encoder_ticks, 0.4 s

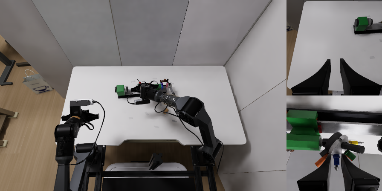R joints 51 124 -89 -49 41 -104, 400 25 115, 63 4 -78, -12 99 -5, 18. L joints 4 31 -35 -1 57 1, 168 317 260, 64 4 -77, 6 -100 -1, 17. Camera -126 32 1012, 46 0 -89, 0 -100 0
2630,3458,1041,1487,2510,864,18,2097,2402,1652,2038,2702,2062,17

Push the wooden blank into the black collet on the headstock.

2610,3355,1141,1682,2580,856,21,2097,2402,1652,2038,2702,2062,18
